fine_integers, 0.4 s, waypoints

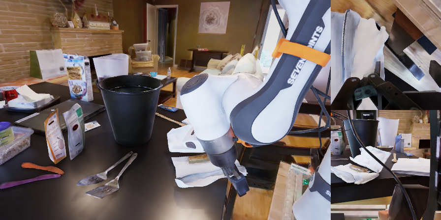R 218 51 77, -32 -33 -89, -75 66 3, 74. Camera 161 495 481, 53 -74 -41, -80 -60 3
21811,5107,7747,11155,-24431,2318,7392

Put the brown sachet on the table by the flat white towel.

31250,-642,11788,11349,-26193,1753,4959
